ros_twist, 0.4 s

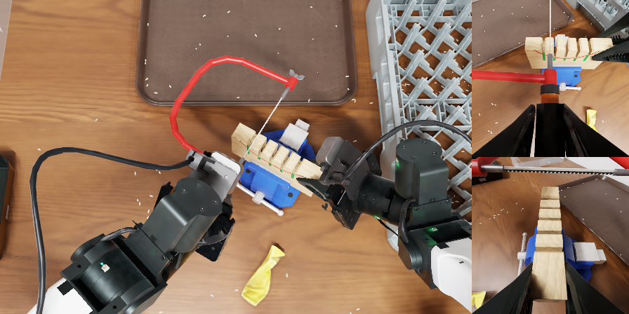R 276 -79 115, 46 75 -47, 86 -52 1, 27. L 225 60 173, 60 -37 -71, -52 -86 1, 24. Camera 27 29 897, 34 1 -94, 0 -100 -1

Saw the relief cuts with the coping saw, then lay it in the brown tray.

right_twist: {linear: {x: 0.000, y: 0.000, z: 0.000}, angular: {x: 0.00, y: 0.00, z: 0.00}}
right_gripper: {position: 0.000}
left_twist: {linear: {x: -0.035, y: 0.034, z: -0.024}, angular: {x: 0.01, y: 0.01, z: 0.00}}
left_gripper: {position: 0.000}
